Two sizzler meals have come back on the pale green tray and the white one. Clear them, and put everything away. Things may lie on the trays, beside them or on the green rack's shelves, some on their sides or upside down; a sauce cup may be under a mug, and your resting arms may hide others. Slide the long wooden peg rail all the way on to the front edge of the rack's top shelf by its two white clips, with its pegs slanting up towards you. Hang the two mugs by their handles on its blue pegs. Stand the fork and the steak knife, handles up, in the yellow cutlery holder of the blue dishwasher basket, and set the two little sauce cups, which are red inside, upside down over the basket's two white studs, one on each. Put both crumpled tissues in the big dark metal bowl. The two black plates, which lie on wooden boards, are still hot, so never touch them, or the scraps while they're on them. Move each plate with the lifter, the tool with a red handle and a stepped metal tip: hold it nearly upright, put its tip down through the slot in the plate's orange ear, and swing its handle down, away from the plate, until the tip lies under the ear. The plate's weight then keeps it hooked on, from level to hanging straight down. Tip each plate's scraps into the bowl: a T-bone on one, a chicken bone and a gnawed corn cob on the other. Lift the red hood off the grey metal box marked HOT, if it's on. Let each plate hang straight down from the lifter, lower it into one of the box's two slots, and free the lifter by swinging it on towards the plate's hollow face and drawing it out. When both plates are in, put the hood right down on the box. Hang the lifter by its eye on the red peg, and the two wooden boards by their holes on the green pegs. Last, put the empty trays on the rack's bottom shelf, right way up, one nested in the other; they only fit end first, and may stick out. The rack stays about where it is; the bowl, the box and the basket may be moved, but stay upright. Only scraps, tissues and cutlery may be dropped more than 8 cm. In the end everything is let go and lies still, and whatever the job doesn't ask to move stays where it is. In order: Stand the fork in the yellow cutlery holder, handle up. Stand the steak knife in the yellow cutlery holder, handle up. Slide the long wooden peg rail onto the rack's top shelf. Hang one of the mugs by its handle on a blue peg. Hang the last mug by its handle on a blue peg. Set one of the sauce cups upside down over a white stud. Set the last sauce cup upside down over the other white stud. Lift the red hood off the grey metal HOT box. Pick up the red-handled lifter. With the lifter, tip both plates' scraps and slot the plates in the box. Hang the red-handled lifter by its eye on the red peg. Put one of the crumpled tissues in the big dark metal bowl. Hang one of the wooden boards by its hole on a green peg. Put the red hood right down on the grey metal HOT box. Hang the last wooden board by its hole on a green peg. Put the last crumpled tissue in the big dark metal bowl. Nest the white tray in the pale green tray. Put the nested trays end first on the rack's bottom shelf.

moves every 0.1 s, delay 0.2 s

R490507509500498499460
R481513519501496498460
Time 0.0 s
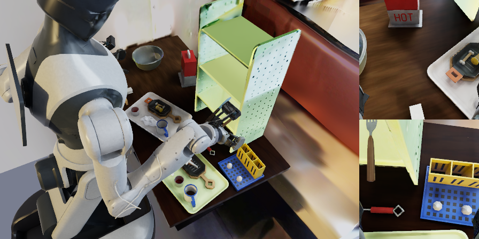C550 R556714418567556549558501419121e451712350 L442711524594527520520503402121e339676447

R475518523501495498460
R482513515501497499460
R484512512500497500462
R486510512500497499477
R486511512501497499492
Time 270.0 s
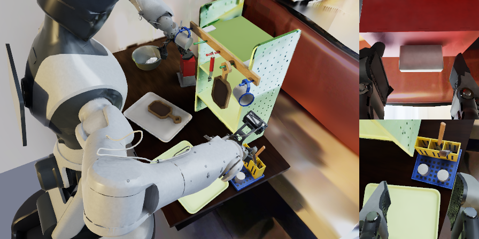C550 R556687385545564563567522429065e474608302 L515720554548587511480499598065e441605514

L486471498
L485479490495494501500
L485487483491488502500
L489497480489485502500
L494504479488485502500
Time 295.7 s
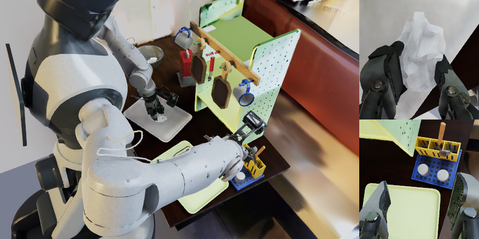C550 R556687385545564563567522429065e474608302 L475748469521598493480497402031e414666532

L495496529500490500490
L495495538501488500490
L497496523500493500490
L497496523500492499490
L495495530501489499490
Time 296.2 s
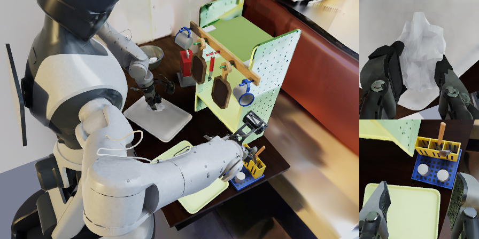C550 R556687385545564563567522429065e474608302 L472746483521598497496498400030e403661536

L494494537501487500490
L496495523500493500490
L497495524501493500490
L495494530501490500490
L495493537501487499490
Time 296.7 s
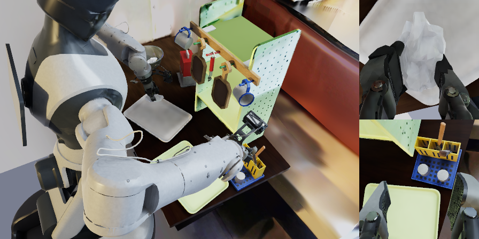C550 R556687385545564563567522429065e474608302 L470743497522598502512499401030e394657538

L497496525501492499490
L497496525501492500490
L495495531501490500490
L495494539501487499490
L497496525501492500490
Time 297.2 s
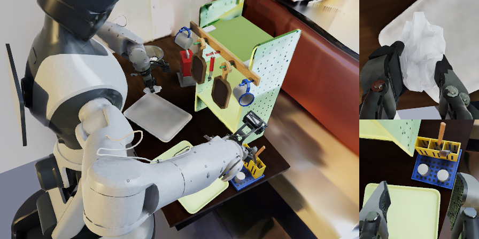C550 R556687385545564563567522429065e474608302 L467741510521597506529500404030e387653539

L497496525501492500490
L496495531500490499490
L494495539501488499490
L496497525501492500490
L497497524500493500490
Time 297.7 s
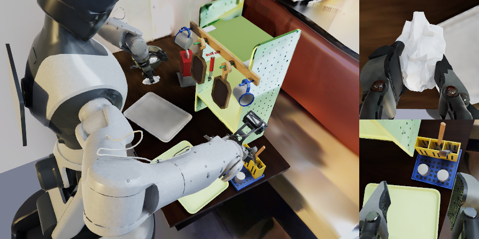C550 R556687385545564563567522429065e474608302 L465739526520597511546500411030e381649539

L496496531500490500490
L495495540501488499490
L497496525501493499490
L496497525500493500490
L496498531499490500490
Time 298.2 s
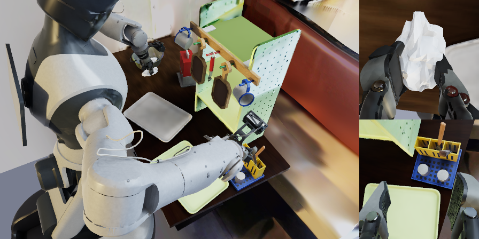C550 R556687385545564563567522429065e474608302 L462737540518597515559501420030e378646538

L495496540500488499490
L497497525501493499490
L497497525501493500490
L496498531499491500490
L496497538499489500490
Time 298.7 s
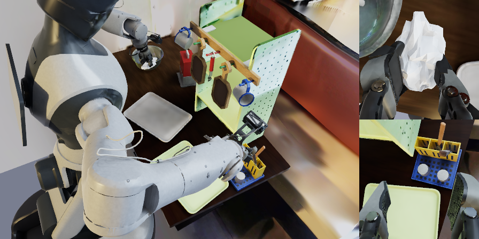C550 R556687385545564563567522429065e474608302 L460736554516597517571501429030e377645538

L498498524500493500490
L499499523500493499490
L497500530499491499490
L496500535500490500490
L498500524500493500490e508498502
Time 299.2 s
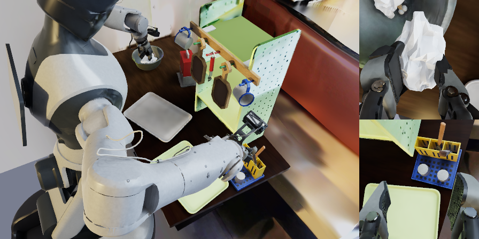C550 R556687385545564563567522429065e474608302 L457736568513598518581500441030e378646539

L499503518499495500490e508498502
L498505517500495500490
L499506515500495500490
L499506511500497500490
L499505509500497500490
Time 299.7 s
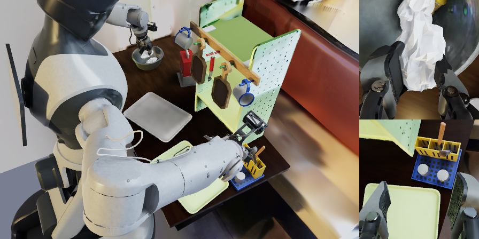C550 R556687385545564563567522429065e474608302 L456737580511598519587500451030e382646539

L499504507
L499503506499498500490
L499503506
L500503506500498500490
L500503506
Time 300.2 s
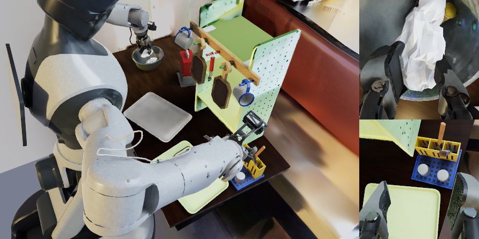C550 R556687385545564563567522429065e474608302 L455739584509598519590500455030e384647539

L500503504
L500502502500499500540
L501501500500500500540
L501500499500500500540
L501500500500500500529
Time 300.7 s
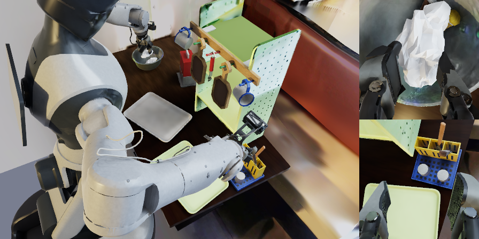C550 R556687385545564563567522429065e474608302 L455740586509598519590500457045e385648540

L501500500500500500515
L501500500500500499507
hold
hold
hold
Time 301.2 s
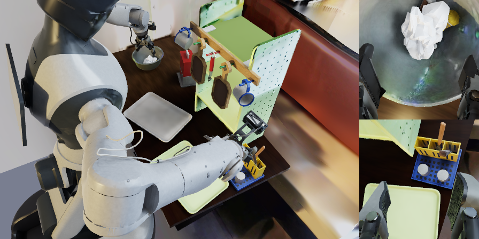C550 R556687385545564563567522429065e474608302 L455740586509598519591500458084e385648540

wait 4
R491512504495499502460 L502492491498501503460
R482523508491498504460 L503483482496502505460
R475529514490497506472 L507478479496503505460
R484518509494498504491 L505487488498502503472
R484518510494497504500 L506497484497502505484
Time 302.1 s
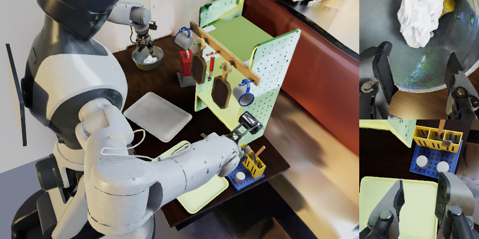C550 R552693386542571557567518428031e476609303 L455736581505599515590502456046e386647540

R481524509490498505500 L506503473494503508494
R475529514489497507500e523506508 L510502467493504508500
R484517510494497505500e516502507 L505501482496502505500
R483518510495497505500 L505501482496502505500
R480523512494498506500 L504502475495502508500
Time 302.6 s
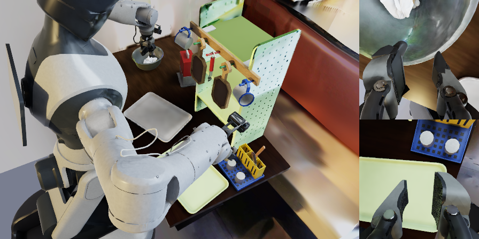C550 R544704390534582546568513428026e484612305 L458734569495600506587507451025e391647540

R474527516494497507500 L508502468494503508500
R482518511496498505500 L506501480496502505500e516493501
R481517513498498506500 L503500482496503504500e514490501
R478520516498498507500 L501499477494504506500
R474524519499497508500 L503500469492505506500
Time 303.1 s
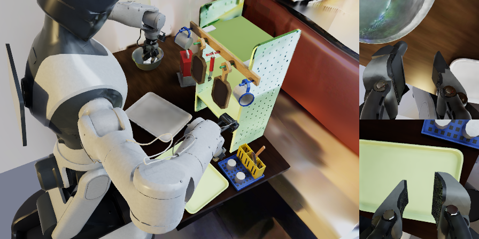C550 R535714395525588539569512429026e492619307 L460735557484599497584512447025e399646540

R482516512499498506500 L503500480495503503500
R482515512501498506500 L498504481495502500500e501494501
R480517518502497507500 L493508474492502498500e494494501
R475520520502497508500 L489510471492503498500
R484514512501498505500 L493506483495502499500
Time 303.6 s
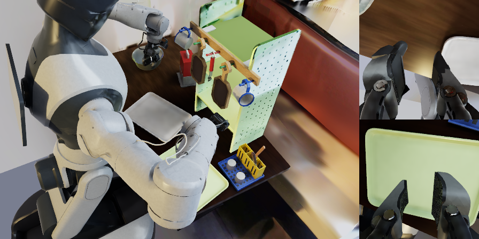C550 R525722404514590540570520432026e500624312 L461736545480597486581508441025e402645540

R484514514500497505500 L493508481494501498500
R483515522500496505500 L492511476493501495500
R479518526499495506500 L488515471492501495500
R485513516499497504500e515507520 L492509482495500497500e491498500
R487513517497497503500e515509523 L492510482495500497500e492498500
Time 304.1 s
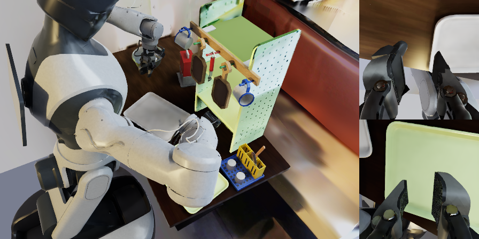C550 R516729413503590543571529435026e510625323 L457741533485596475579496439025e396646541

R486515524496497504500 L491513478494501495500
R483517530496495505500 L487517473492501495500
R489512519497496503500 L491511483495501497500
R491511520496496502500 L493514485496500498500
R489513527494496503500 L495520481496500497500
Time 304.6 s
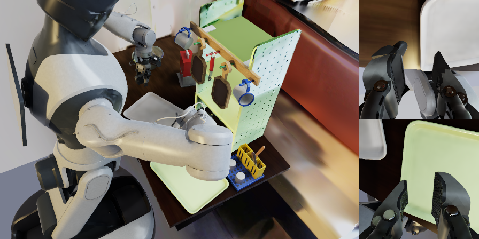C550 R509736424494592538572531438026e519628339 L453747522493593464577483439025e391647540

R486515533493495503500 L491524477496501497500
R490511521496497502500e506513529 L494515484497501499500
R491511521495497502500e504515528 L495506493
R490515526493497503500
R489515532493496502500
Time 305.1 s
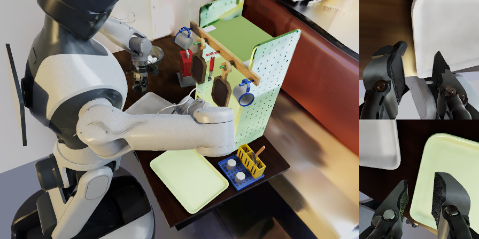C550 R505742436488595529574528439026e523632357 L451755514497591459576476440025e389650540

R492511521495497501500
R493511516497498501500
R494513513497499501500
R493513512497499501500
R494511510
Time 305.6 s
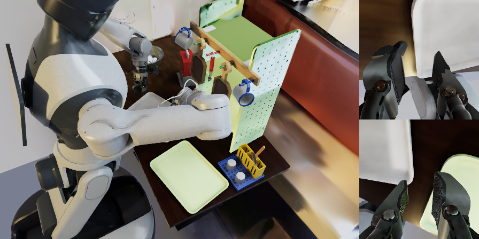C550 R502748446484597519575524439026e523637373 L451755514497591459576476440025e390650540

R496509508499499501500
R496507506
R497505505499499501500
R497505505
R497505505499500500500
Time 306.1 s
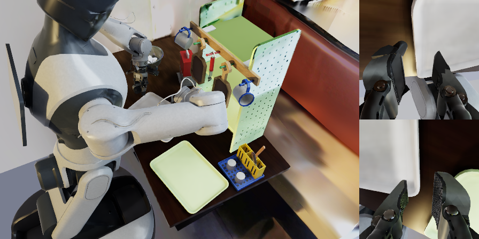C550 R500753450483597516576524439026e522641379 L451755514497591459576476440025e390650540

R496505505498500501500
R497504504
R499502503e500506500
R498500501e501505498
hold
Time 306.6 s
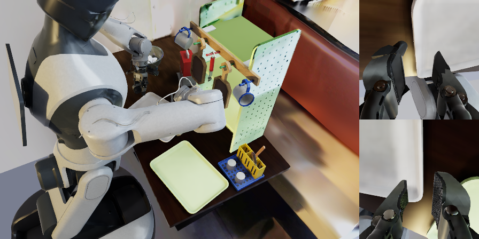C550 R499755452482597514576523439026e521643383 L451755514497591459576476440025e390650540

hold
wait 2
R498506501 L500506498
R496511501 L500510496
R496512501 L499510495
R497510501 L499508496
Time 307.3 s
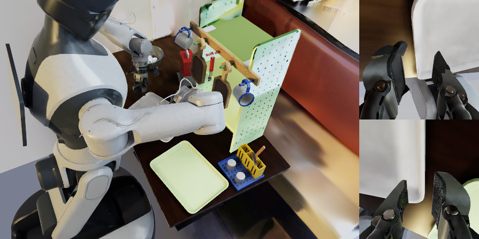C550 R498756452481597514576523439026e521645382 L451756513497591459576476440025e390651540

R499506500 L500505498
R499505500 L500504498
R499506501 L500505498
R499508501 L500506497
R499508501 L500506497
